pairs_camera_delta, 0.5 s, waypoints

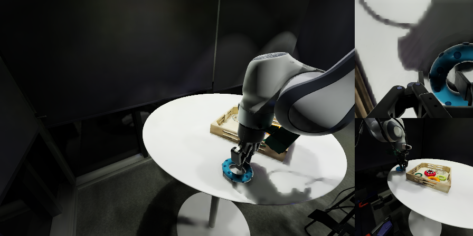R 227 156 493, 4 88 48, -82 31 -48, 49. Camera 403, -4 -88 -48

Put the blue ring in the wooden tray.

position x=+0 y=+2 z=+2 rotation rx=+0.1 ry=+0.3 rz=+0.1 grip=-40
